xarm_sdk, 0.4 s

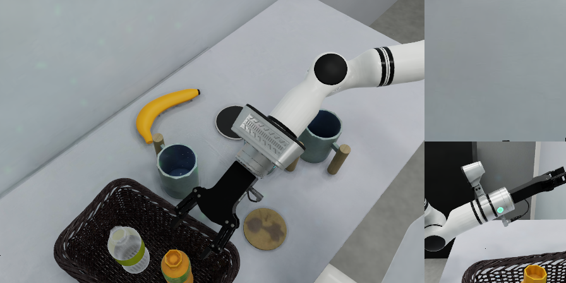R 311 109 163, 8 89 -45, 100 -8 3, 61. L 438 381 243, 92 7 38, 1 -99 15, 62. Camera 174 225 709, 35 -41 -84, -77 -64 0
right.set_servo_cartesian([311.4, 109.4, 162.7, 176.4, -63.5, 88.9])
right.set_gripper_position(840)
left.set_servo_cartesian([438.4, 380.6, 242.6, 21.9, -65.9, 160.7])
left.set_gripper_position(850)

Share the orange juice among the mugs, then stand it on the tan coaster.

right.set_servo_cartesian([309.2, 131.7, 131.6, 179.2, -63.7, 85.9])
right.set_gripper_position(850)
